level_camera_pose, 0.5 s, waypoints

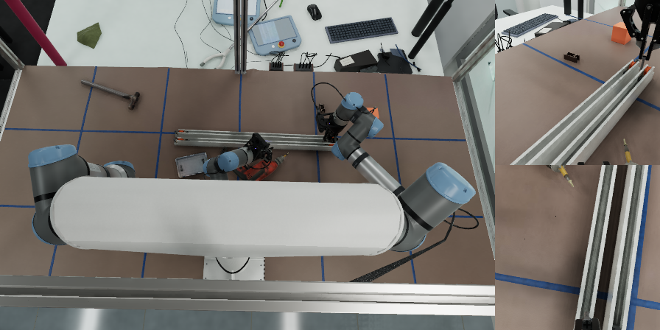R 404 1488 721, -13 99 -6, -16 4 99, 11. L 130 1479 668, 61 62 49, 62 0 -78, 21. Camera 1598, 2 93 36, 100 -2 0
R601872430487599494484504599011 L532870417561562549562500422021

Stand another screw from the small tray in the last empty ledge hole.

R625870428500600500503500600000 L533870417561562549562500422020
